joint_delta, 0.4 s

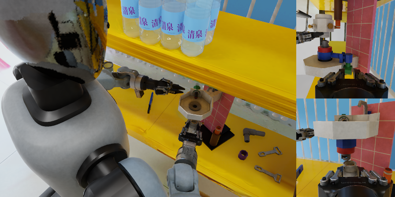R joints -54 49 -20 114 32 -4 18, 462 10 150, 79 57 -21, 59 -81 0, 33. L joints 48 -41 -2 -84 123 21 -52, 498 134 230, 45 -88 15, 89 45 -1, 21. Camera -61 -361 924, 42 56 -71, 80 -60 0

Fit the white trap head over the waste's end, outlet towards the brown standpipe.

R509506503494499492471489 L500500500500500500500499
